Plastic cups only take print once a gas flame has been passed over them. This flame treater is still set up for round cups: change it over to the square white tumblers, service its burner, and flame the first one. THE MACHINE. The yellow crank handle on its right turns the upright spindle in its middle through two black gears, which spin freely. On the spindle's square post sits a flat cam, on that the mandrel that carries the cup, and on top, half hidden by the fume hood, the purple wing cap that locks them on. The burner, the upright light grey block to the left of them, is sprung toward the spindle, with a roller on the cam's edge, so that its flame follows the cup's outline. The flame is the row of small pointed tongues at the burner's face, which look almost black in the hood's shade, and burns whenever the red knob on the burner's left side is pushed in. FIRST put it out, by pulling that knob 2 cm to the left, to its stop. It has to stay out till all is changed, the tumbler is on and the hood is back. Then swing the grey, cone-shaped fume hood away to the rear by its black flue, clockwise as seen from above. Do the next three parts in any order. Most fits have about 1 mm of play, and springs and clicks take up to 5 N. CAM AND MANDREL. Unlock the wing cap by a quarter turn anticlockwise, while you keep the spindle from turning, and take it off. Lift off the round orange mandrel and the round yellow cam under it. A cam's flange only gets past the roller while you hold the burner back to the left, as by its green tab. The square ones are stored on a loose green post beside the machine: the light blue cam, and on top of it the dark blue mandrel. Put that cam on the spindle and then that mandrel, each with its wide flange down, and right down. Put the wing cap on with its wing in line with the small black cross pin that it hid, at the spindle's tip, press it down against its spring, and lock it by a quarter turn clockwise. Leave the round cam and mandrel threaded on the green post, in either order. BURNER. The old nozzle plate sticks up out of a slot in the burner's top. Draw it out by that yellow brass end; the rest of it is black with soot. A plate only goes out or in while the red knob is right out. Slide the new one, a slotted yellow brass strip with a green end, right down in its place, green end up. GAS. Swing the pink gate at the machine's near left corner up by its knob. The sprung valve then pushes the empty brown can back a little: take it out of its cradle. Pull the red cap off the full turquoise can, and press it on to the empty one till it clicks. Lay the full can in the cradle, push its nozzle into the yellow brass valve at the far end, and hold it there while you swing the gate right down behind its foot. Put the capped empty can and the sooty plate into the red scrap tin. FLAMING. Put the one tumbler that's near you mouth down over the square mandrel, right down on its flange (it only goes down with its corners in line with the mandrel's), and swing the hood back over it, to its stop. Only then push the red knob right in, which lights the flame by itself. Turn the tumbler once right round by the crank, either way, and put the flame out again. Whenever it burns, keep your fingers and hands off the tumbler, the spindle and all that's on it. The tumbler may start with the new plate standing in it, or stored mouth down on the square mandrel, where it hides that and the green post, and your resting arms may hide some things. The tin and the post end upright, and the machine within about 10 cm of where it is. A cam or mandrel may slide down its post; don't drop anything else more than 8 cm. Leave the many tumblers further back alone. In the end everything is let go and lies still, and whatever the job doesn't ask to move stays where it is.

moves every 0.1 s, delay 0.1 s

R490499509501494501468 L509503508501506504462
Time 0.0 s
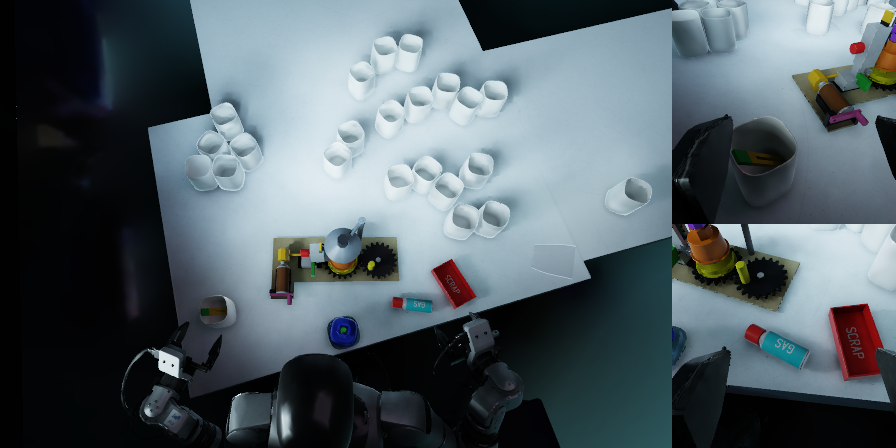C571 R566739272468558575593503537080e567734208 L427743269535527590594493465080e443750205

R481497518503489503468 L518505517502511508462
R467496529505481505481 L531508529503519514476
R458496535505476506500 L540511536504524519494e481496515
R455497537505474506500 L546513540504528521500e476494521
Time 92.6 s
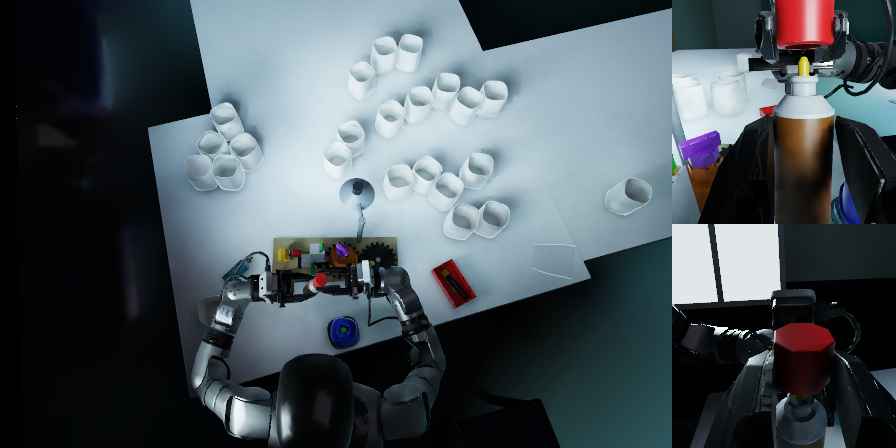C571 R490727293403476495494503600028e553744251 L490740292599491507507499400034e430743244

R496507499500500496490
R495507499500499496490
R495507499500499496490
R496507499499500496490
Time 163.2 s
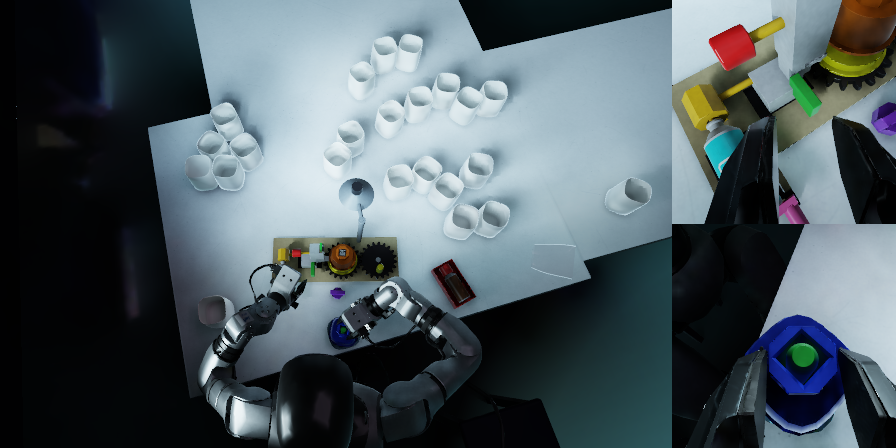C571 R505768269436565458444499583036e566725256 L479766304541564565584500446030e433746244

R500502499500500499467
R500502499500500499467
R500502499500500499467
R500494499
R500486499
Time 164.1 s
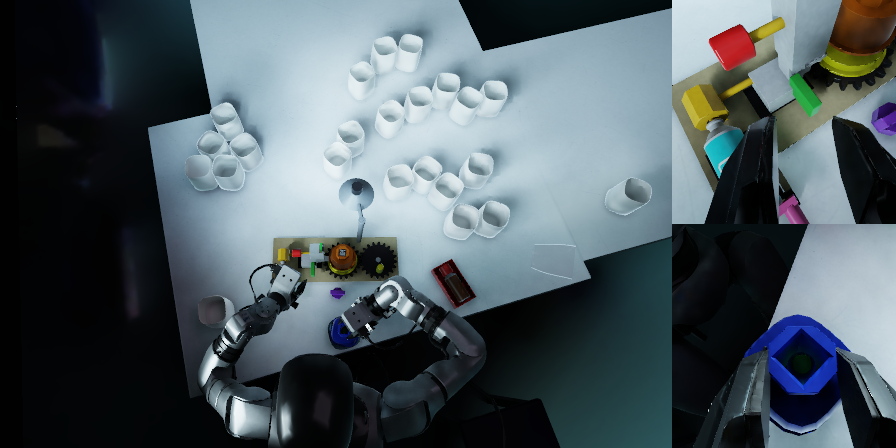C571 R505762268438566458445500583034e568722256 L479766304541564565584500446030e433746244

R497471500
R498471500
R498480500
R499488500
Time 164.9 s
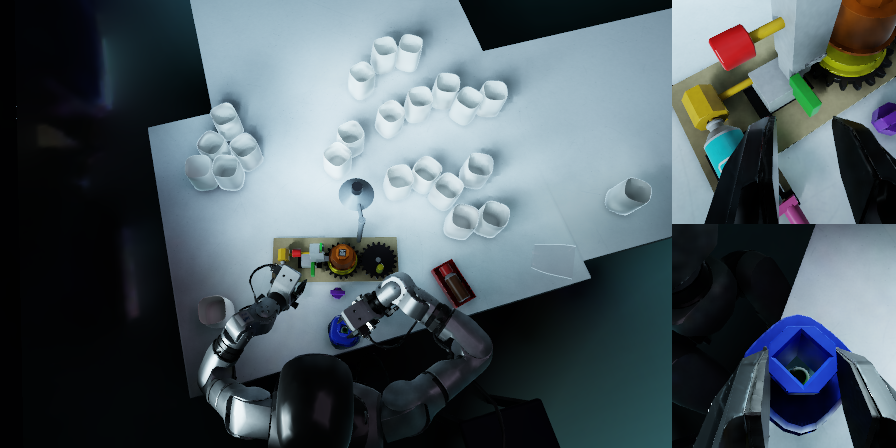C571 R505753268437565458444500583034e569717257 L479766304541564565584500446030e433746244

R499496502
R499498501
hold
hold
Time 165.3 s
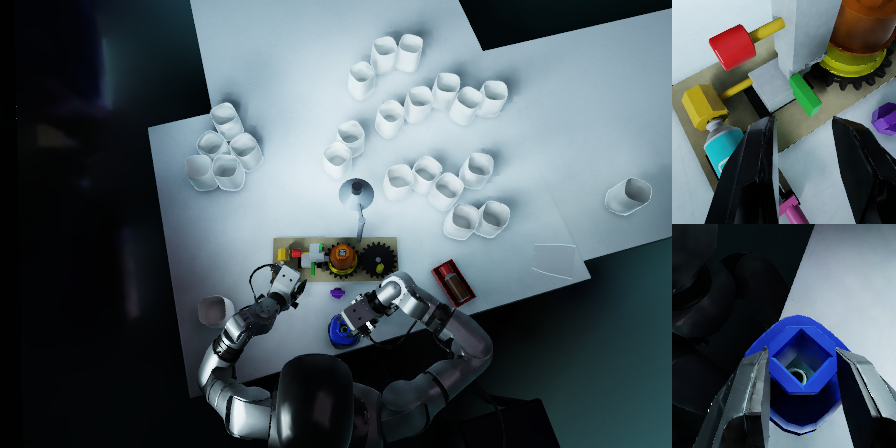C571 R505752268437565458444500583034e570716256 L479766304541564565584500446030e433746244

hold
R510497504500505500490
R520495507500509500490
R525493508500513500490
R524493507500513501490
R525493508500514501490
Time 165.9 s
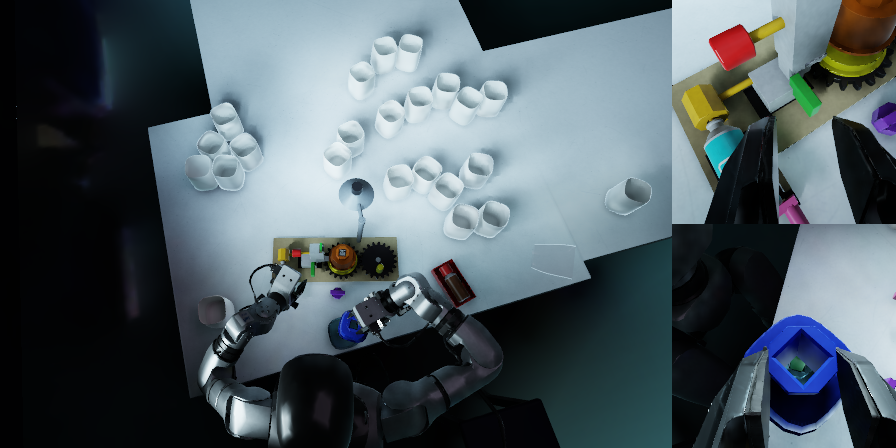C571 R512750271433566466454500589034e573713252 L479766304541564565584500446030e433746244

R526492509500514502490
R535495514501519502490
R543498517501523502490
R555511521501528501490
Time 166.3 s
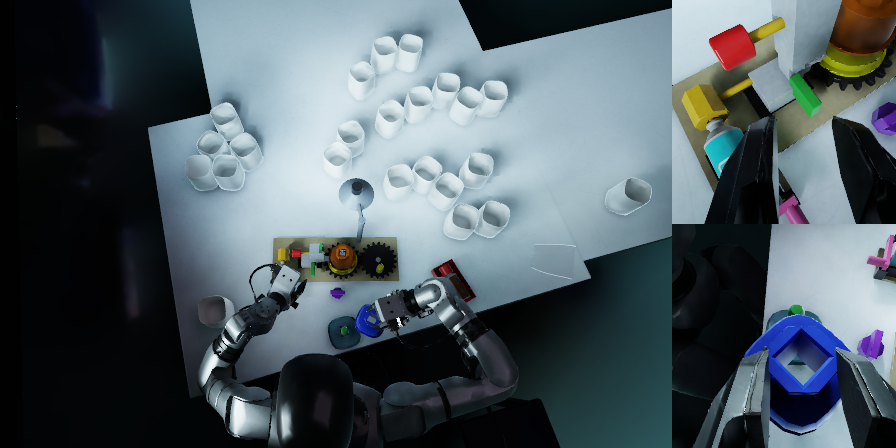C571 R525749275427566482477501597034e577707243 L479766304541564565584500446030e433746244

R561521524502531502490
R563534525502532501490
R563542523502531500490
R555544518501527499490
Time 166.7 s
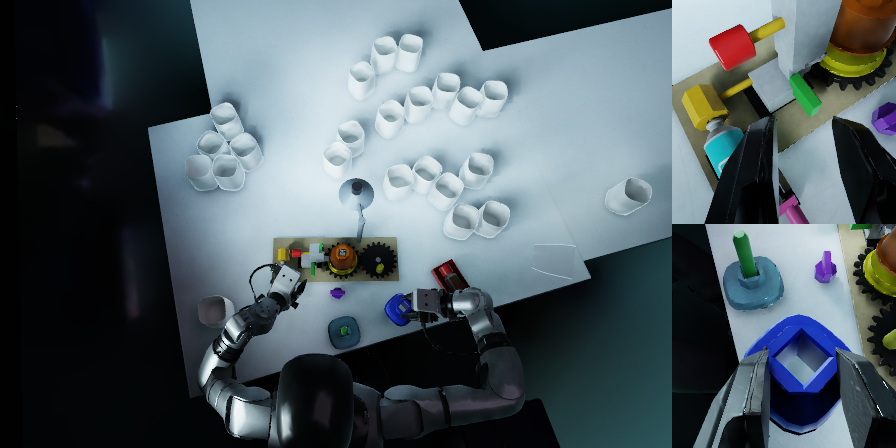C571 R545759284424564511514499599034e578709238 L479766304541564565584500446030e433746244

R551543514500523498490
R534536507499514498490e495532501
R520533500498508497490e494528501
R512523497498503496490
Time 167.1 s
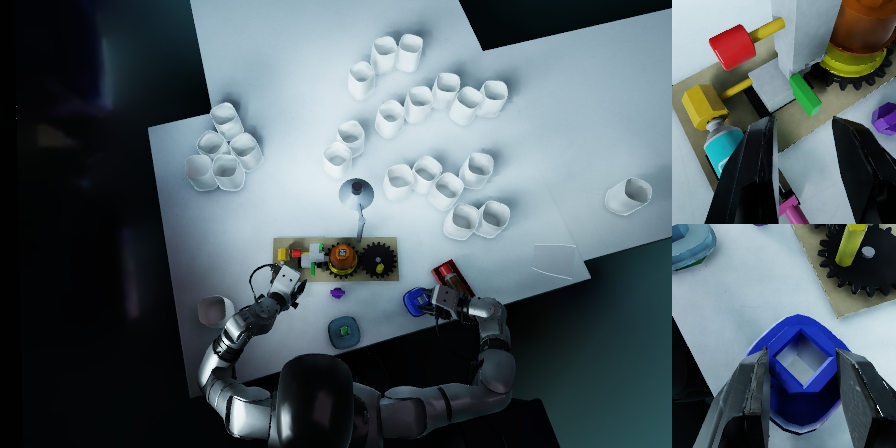C571 R555771289427563526533499594034e577719239 L479766304541564565584500446030e433746244

R509517497499501497490
R507512496
R505506497
R505503497
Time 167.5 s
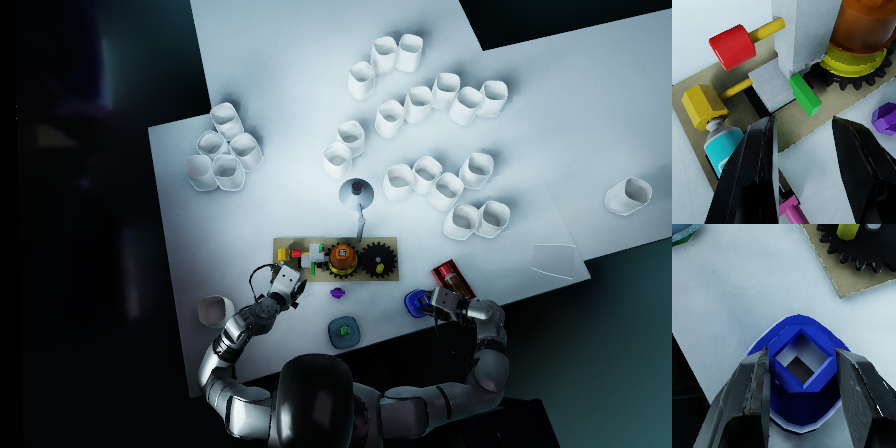C571 R556776289428564528534498594034e575724239 L479766304541564565584500446030e433746244

R503503496
R503503496
R502503496
R502503497
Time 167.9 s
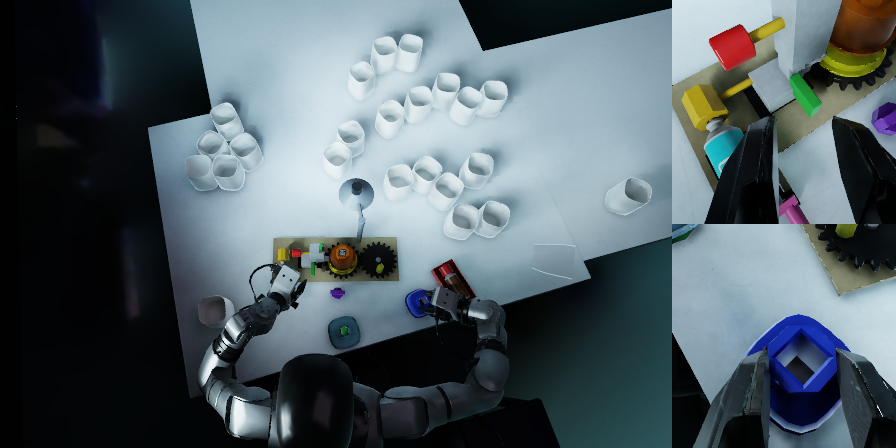C571 R557776289428564527534498594034e575724239 L479766304541564565584500446030e433746244

R502502497
R502502497
R501502498
hold
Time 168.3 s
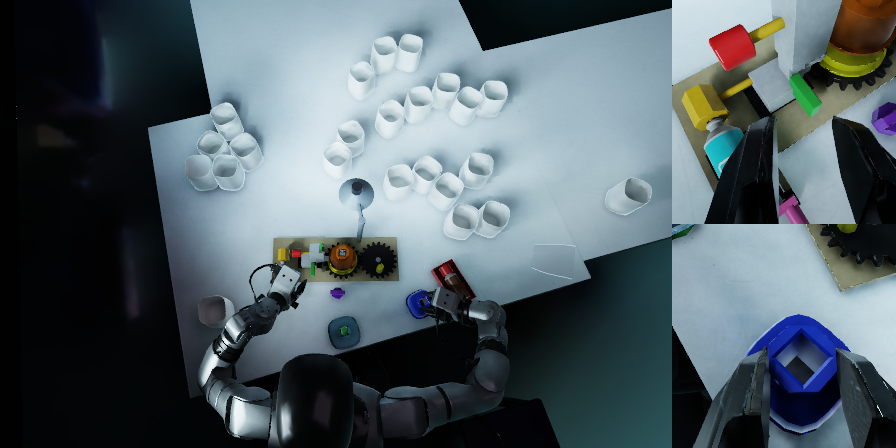C571 R557776288429565527534499594034e575724239 L479766304541564565584500446030e433746244

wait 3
R500500500500500500519
R500500500500500500519
R500500500500500500516
hold
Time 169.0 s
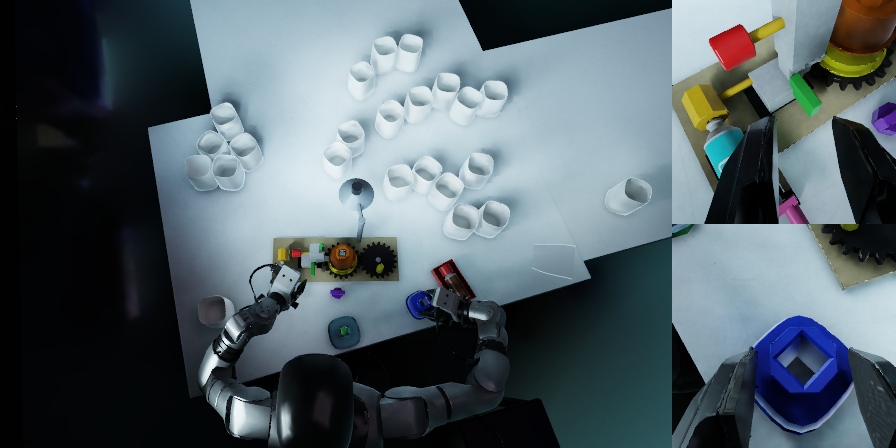C571 R557777288429565527534499594051e575724239 L479766304541564565584500446030e433746244

hold
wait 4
R504491498
R508483497
R508475495
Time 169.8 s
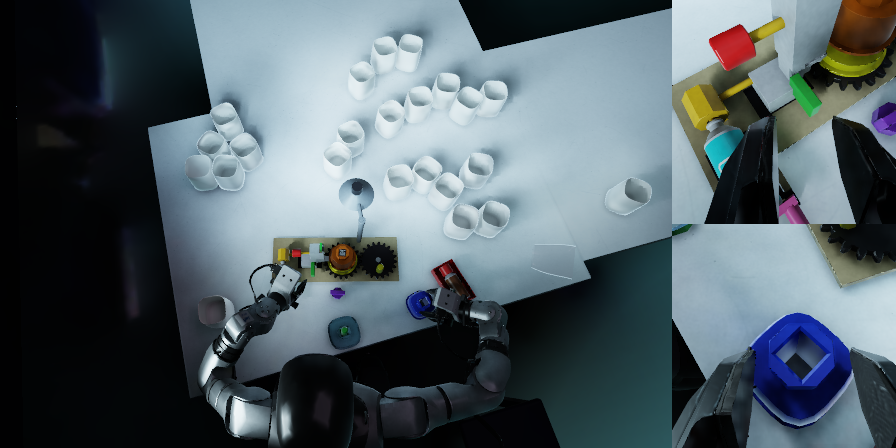C571 R559774287430566526534498594051e576722238 L479766304541564565584500446030e433746244

R505473495500499502500
R486478491500493503500
R465486488501487506500
R450495486501483507500
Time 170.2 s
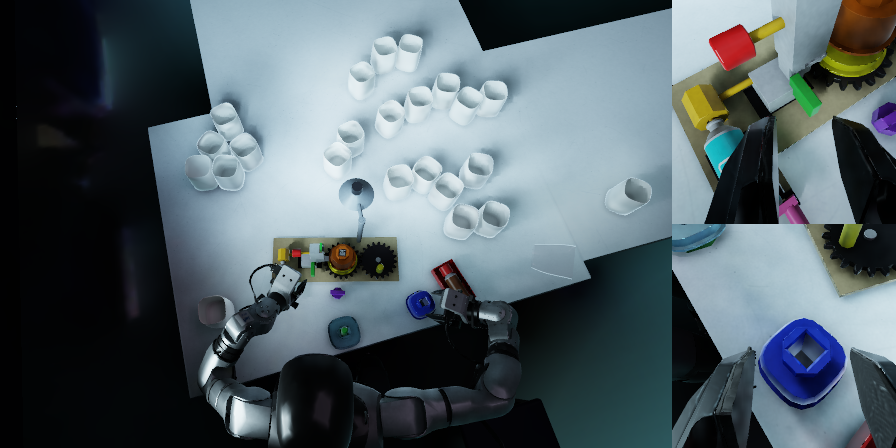C571 R556767284426564521527500596051e578717236 L479766304541564565584500446030e433746244

R446500486500482506500
R437505482499479506500
R429506480500477507500
R425506478500475507500
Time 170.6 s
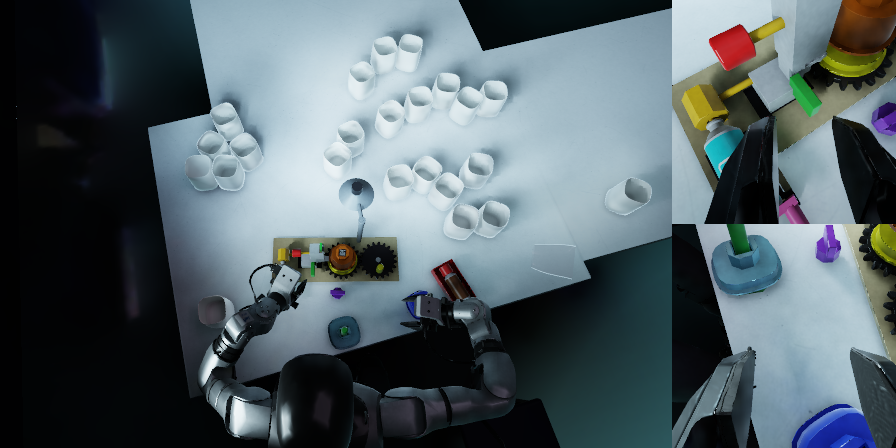C571 R539767279419559505507500600051e577717237 L479766304541564565584500446030e433746244

R427506478500475506500
R441505481499480505500e487529514
R454505484499484503500e486526511
R475502492500491501500
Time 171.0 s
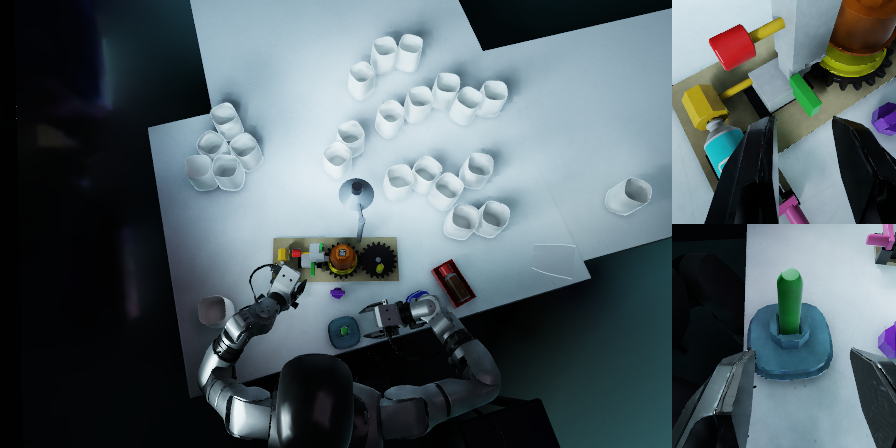C571 R513769271416551481478500598051e574725242 L479766304541564565584500446030e433746244

R490500497501496500500
R497499499
R497498499
R496497499
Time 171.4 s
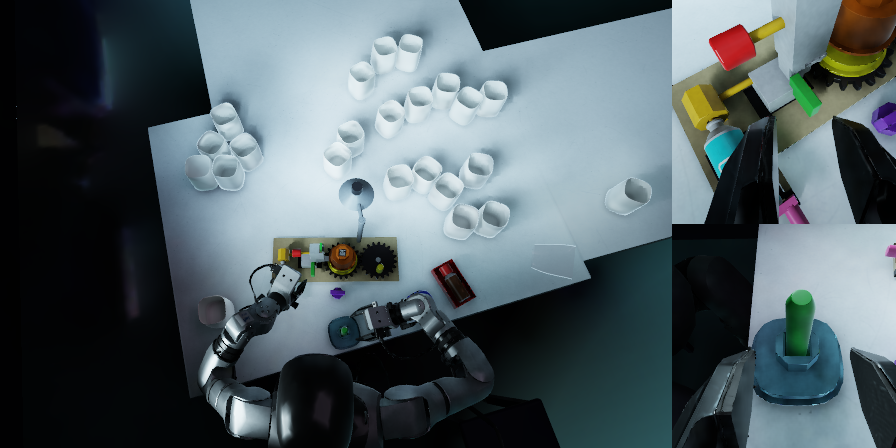C571 R512770271417552479475500597051e572728243 L479766304541564565584500446030e433746244

R496497499
R497498499
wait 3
R497505499
R495511499
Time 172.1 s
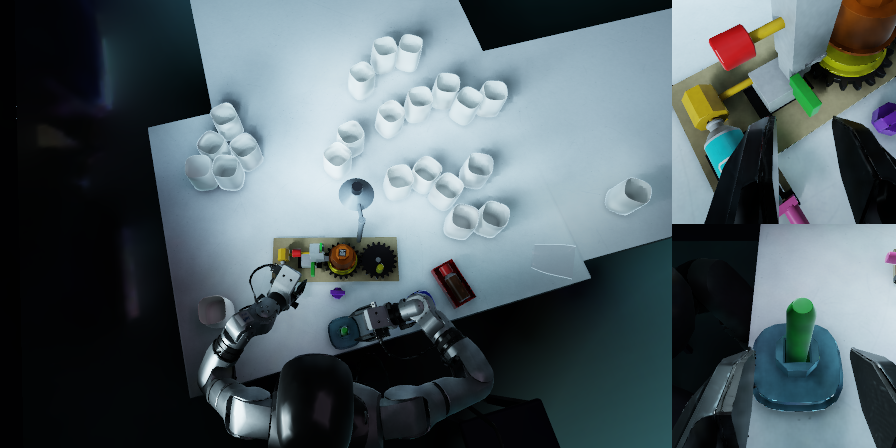C571 R510769270417551478474499597051e572729243 L479766304541564565584500446030e433746244

R494515499500501500500
R494517498499502499500
R494516497
R494516497
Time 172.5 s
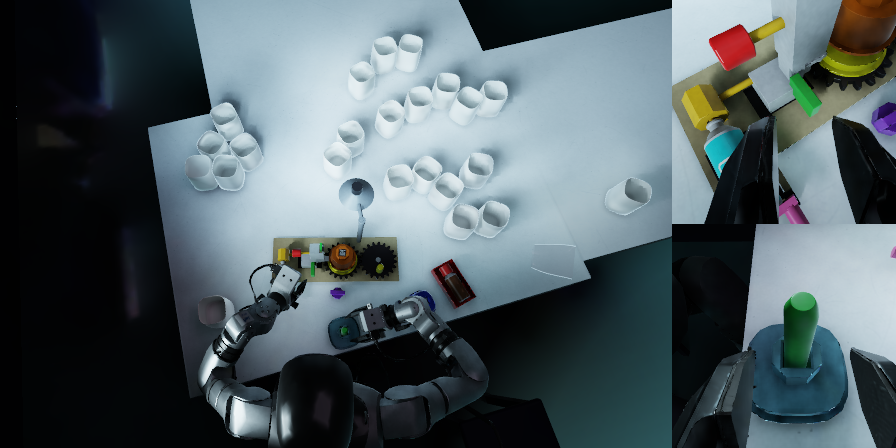C571 R508773270416551479475499597051e570732243 L479766304541564565584500446030e433746244

R494517497
R493517497
R494517497
R496512497
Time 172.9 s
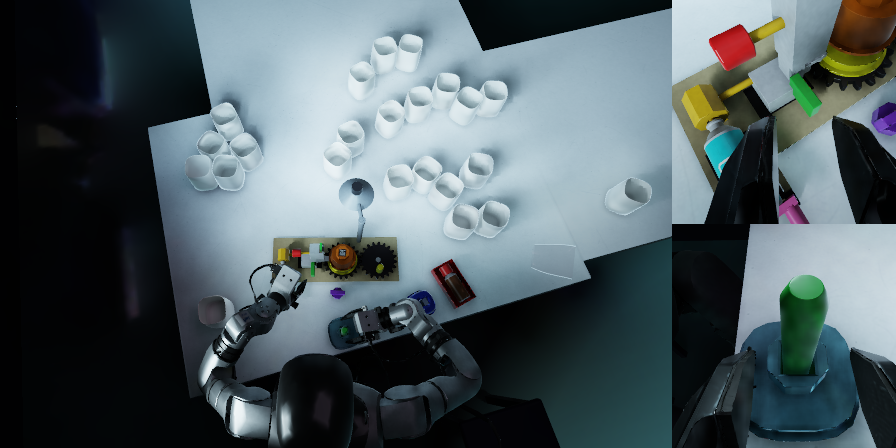C571 R505779270416551480476499597051e568735244 L479766304541564565584500446030e433746244

R499507497500500499460
R500504497500500500460
R500502497500500500463
R500502498499500500467
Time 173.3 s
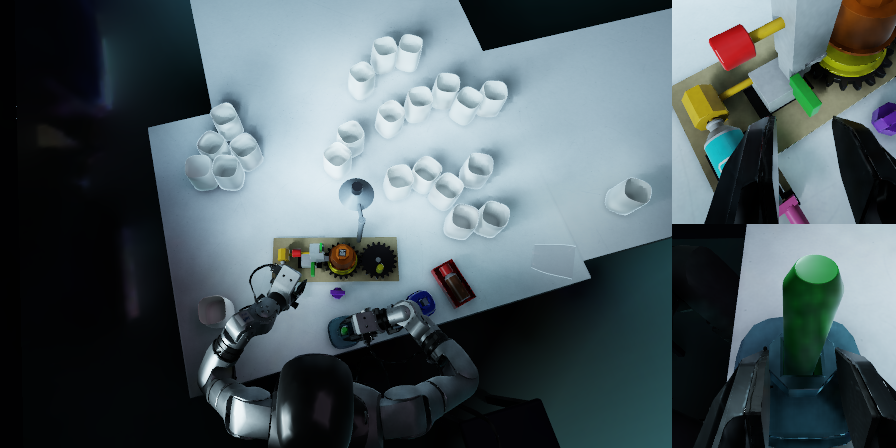C571 R505780269416551480477499597034e567736244 L479766304541564565584500446030e433746244

R500502498499499500467
R500502498499499500467
R499494498
R497485499
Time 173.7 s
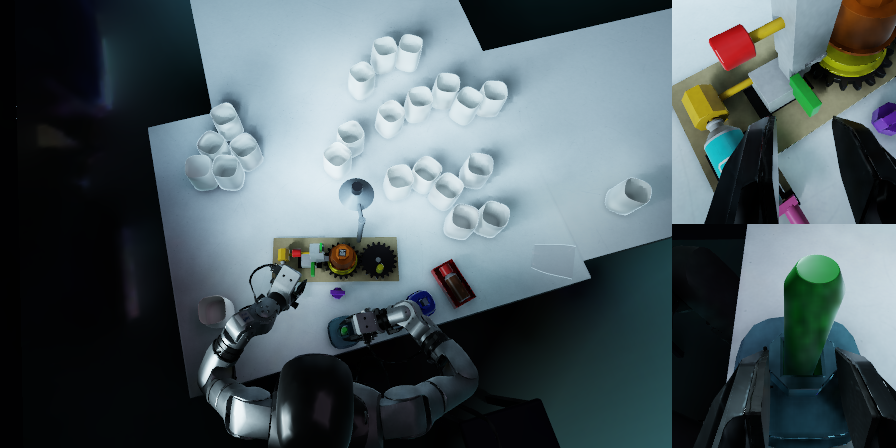C571 R505780269416551480476499597034e567736244 L479766304541564565584500446030e433746244

R496475499
R495469500
R496467501
R496466502
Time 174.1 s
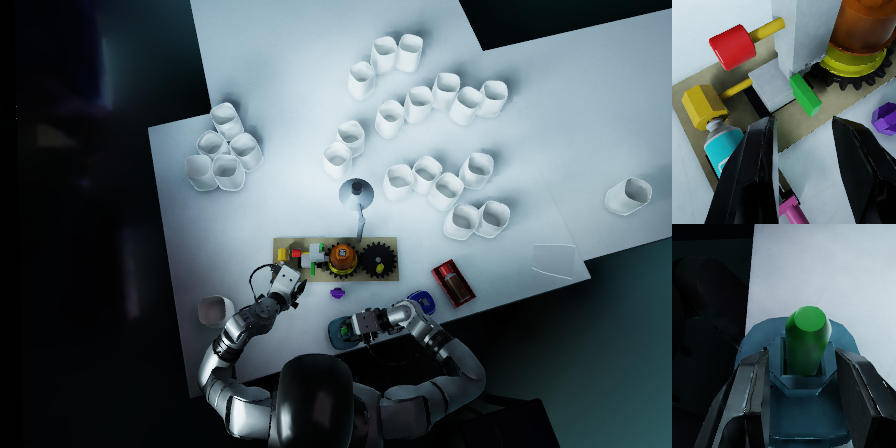C571 R505773268417552479476501597034e570732244 L479766304541564565584500446030e433746244

R496466502
R496466502e505490499
R496466502e505490499
R497466502
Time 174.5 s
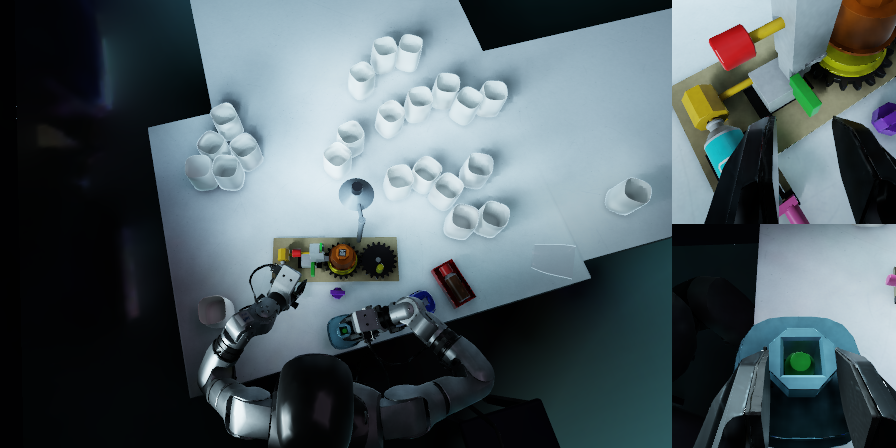C571 R504764269417552479477501597034e572727244 L479766304541564565584500446030e433746244

R499477501
R498487501
R498493502
R499495502
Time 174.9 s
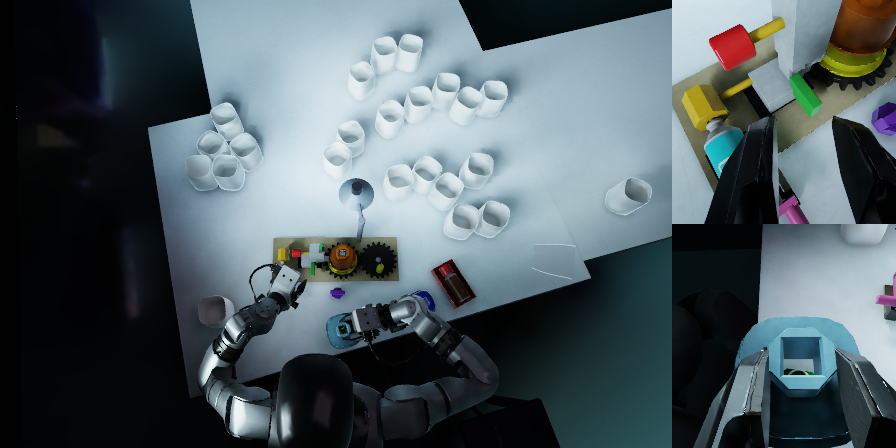C571 R504758268417551479477501597034e573725244 L479766304541564565584500446030e433746244

R499495503
R499495503
R499496502
R500498501
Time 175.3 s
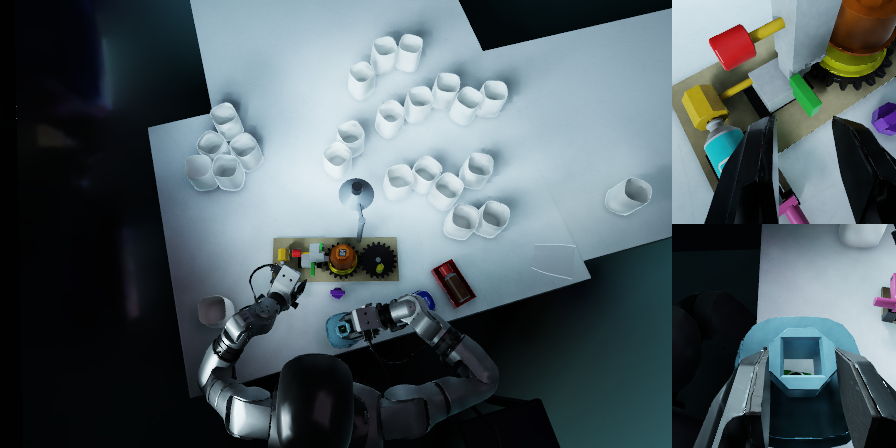C571 R504757269416551480477500597034e573725244 L479766304541564565584500446030e433746244

hold
hold
hold
hold
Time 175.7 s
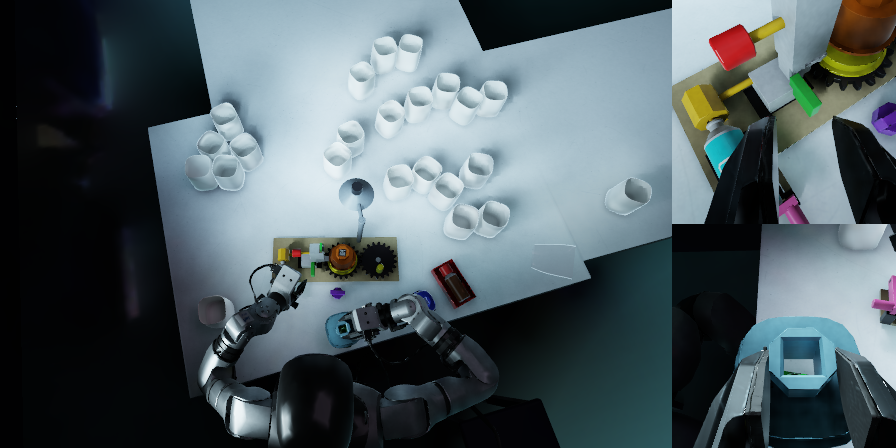C571 R504757269416551480476500597034e574724243 L479766304541564565584500446030e433746244

R510498506500507499490
R520496511500513499490
R526495514500517500490
R525493515501517502490
R526495518501519501490
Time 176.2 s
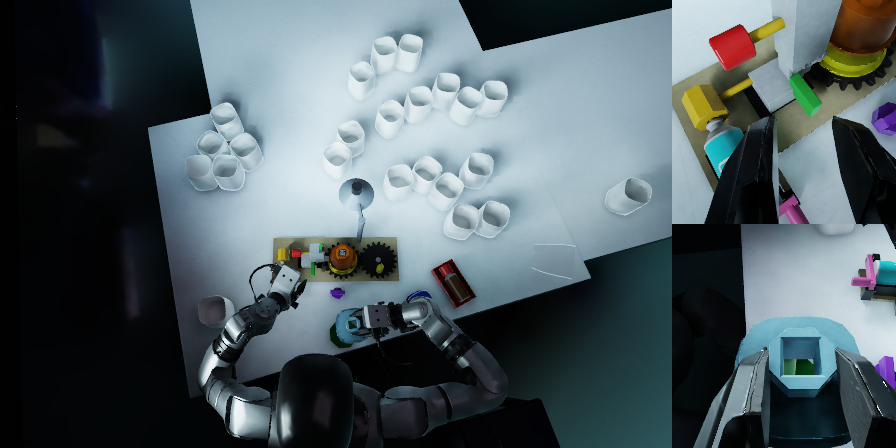C571 R512756273415552494493501600034e577720238 L479766304541564565584500446030e433746244

R527497521501522501490
R524507524501525501490
R521516527502528501490
R514534530502531500490
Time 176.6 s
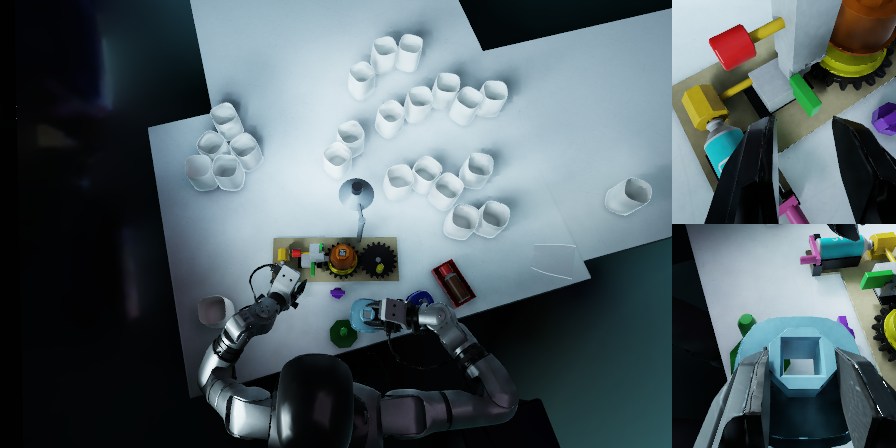C571 R519757279416551515517500598034e578717233 L479766304541564565584500446030e433746244

R509547531501533500490
R506551524499527498490e485543492
R507549515497521497490e484537493
R507539507498511496490
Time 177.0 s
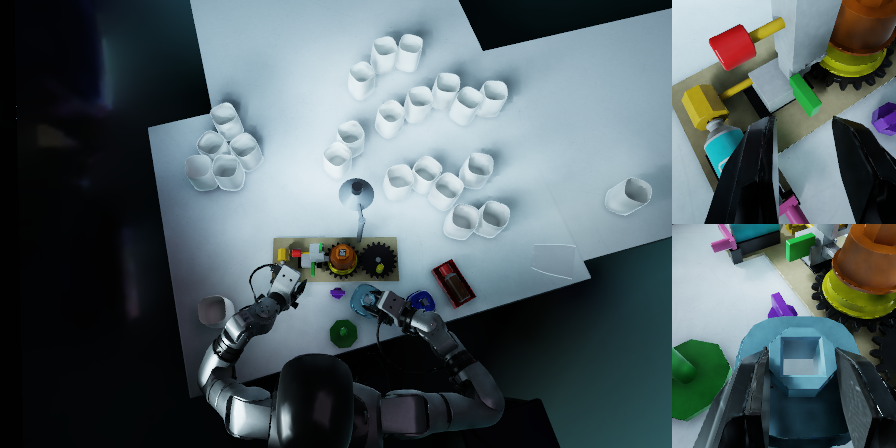C571 R520772290426549546553501585034e574729231 L479766304541564565584500446030e433746244

R507531503500505496490
R502525497
R500519497
R499512496
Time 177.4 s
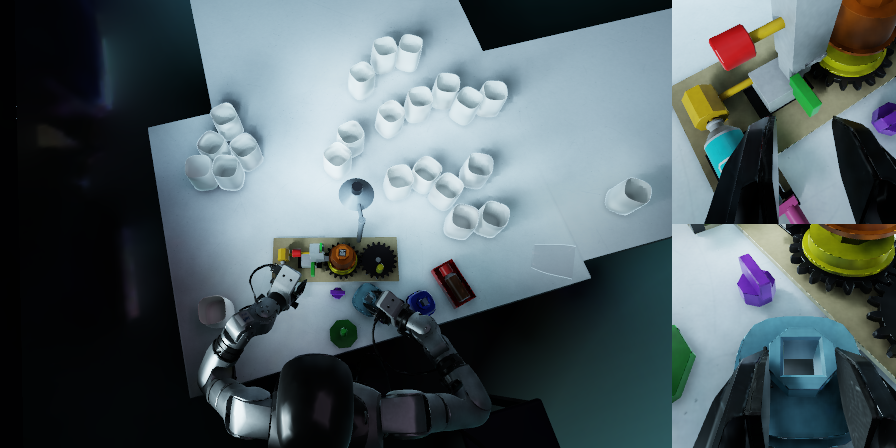C571 R522780292430551551558499581034e571735230 L479766304541564565584500446030e433746244

R499507496
R498504496
R498503496
R498503496
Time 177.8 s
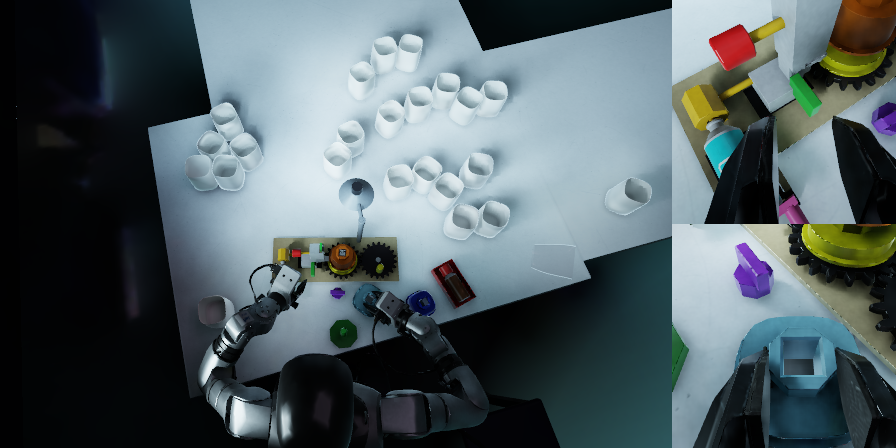C571 R522782292430551551558498582034e570736230 L479766304541564565584500446030e433746244

R498503496
R498502497
R499502498
R499501498
hold
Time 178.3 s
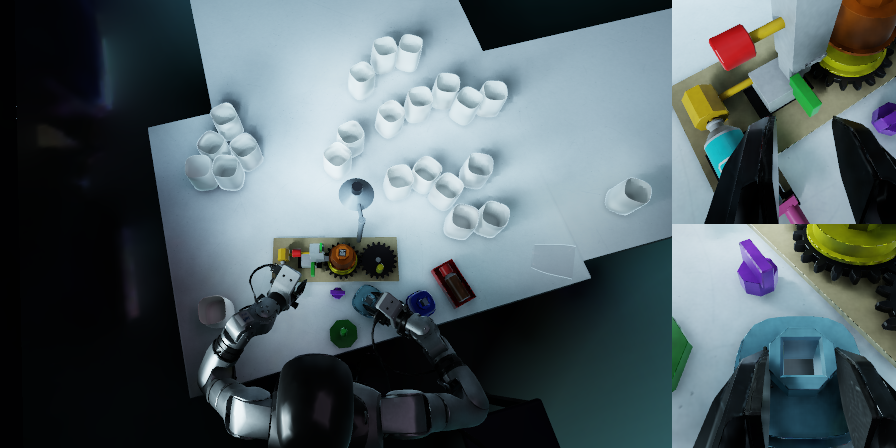C571 R522782291430551550557498582034e570736230 L479766304541564565584500446030e433746244

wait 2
R500500499499500500519
R500500500499500500519
R500501500500500500516
R502501500
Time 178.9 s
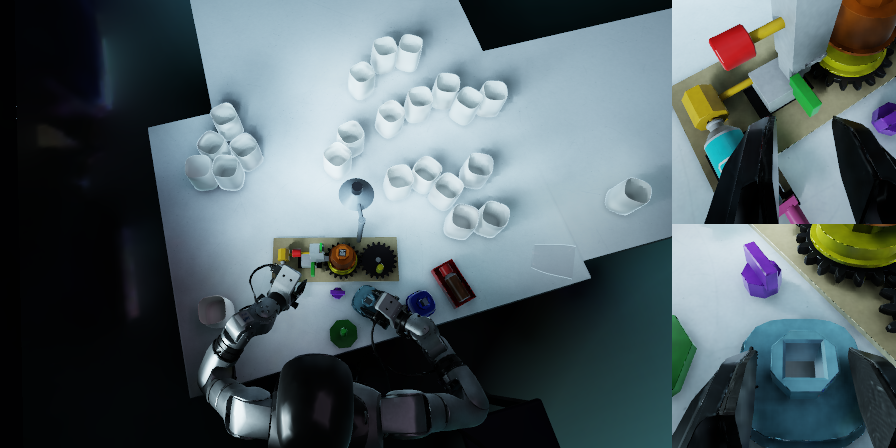C571 R521782291430551549557498582051e570736230 L479766304541564565584500446030e433746244

hold
hold
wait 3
R504493497
R508485494
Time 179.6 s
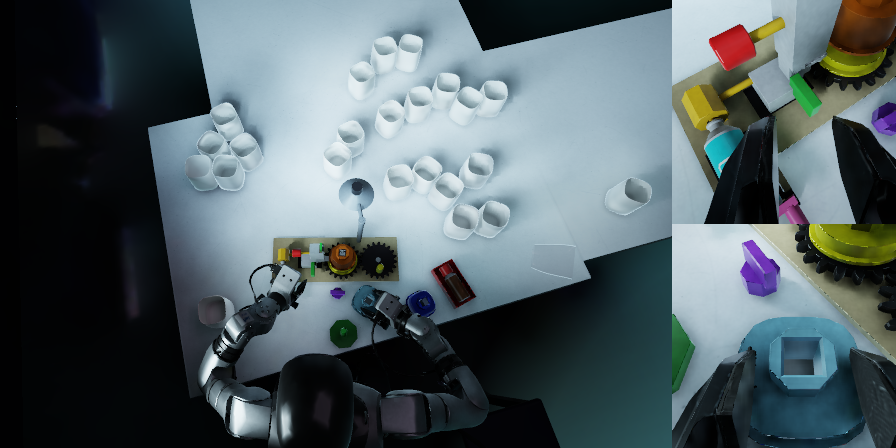C571 R522782290430552549557498582051e571734229 L479766304541564565584500446030e433746244

R508476494
R506472496
R499469507501504502500
R492466518501506502500
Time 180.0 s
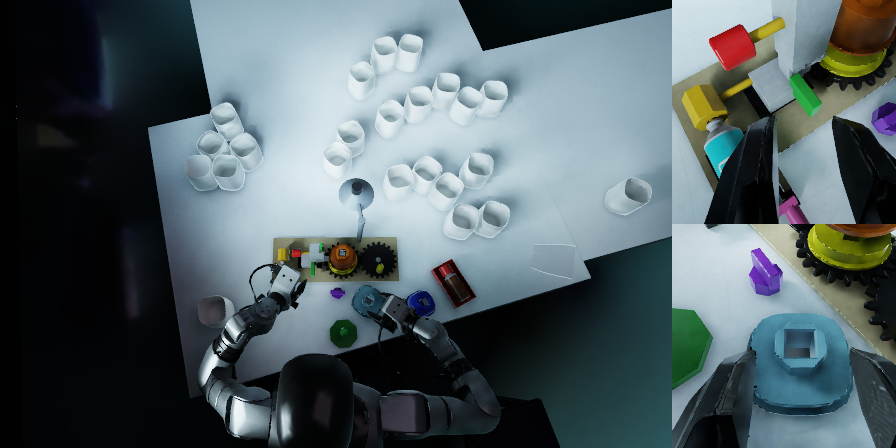C571 R525775288430552549557498582051e574730228 L479766304541564565584500446030e433746244

R480464535500511502500
R472463548500514501500
R469468549499515501500
R473475544497514500500e475518548
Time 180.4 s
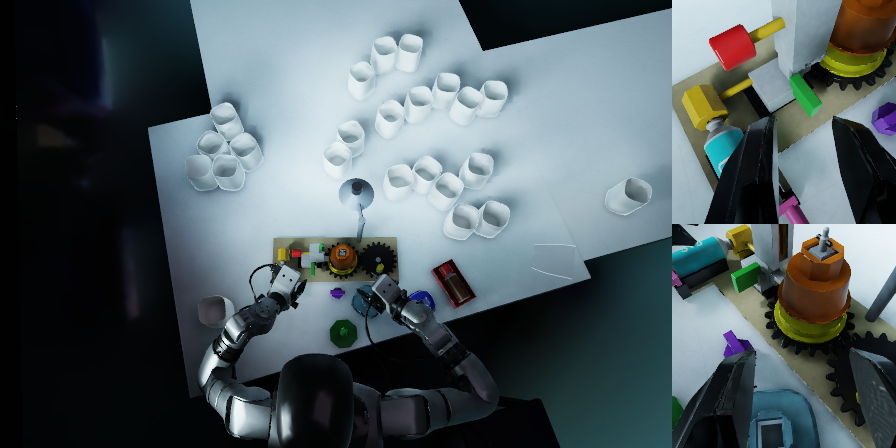C571 R517761302436548560567498574051e573730237 L479766304541564565584500446030e433746244

R480484533496512499500
R487487529497511498500
R497492518499507498500
R499496508499503499500
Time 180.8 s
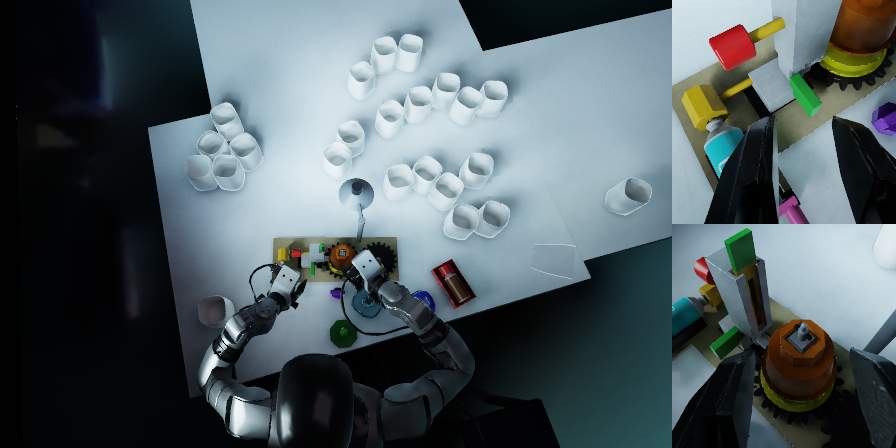C571 R508755314444551566576500565051e565734250 L479766304541564565584500446030e433746244

R502498503
R501495503
R500494504
R499493504
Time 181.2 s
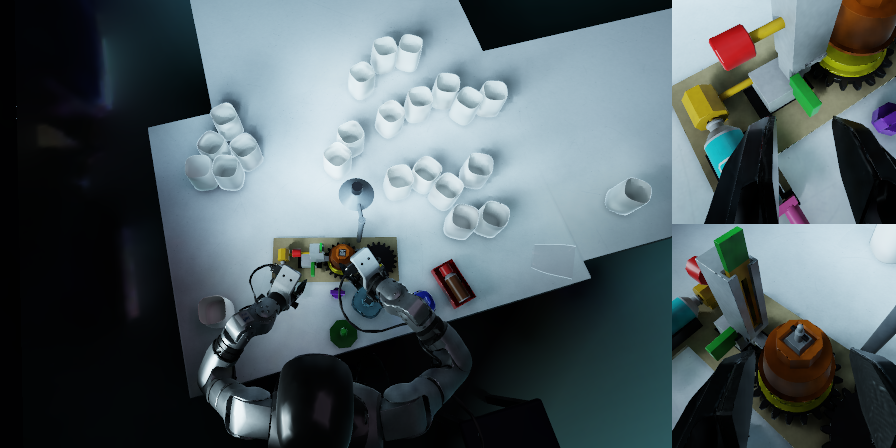C571 R509756314445552566577500564051e564734251 L479766304541564565584500446030e433746244

R500495503
R500497502
hold
hold
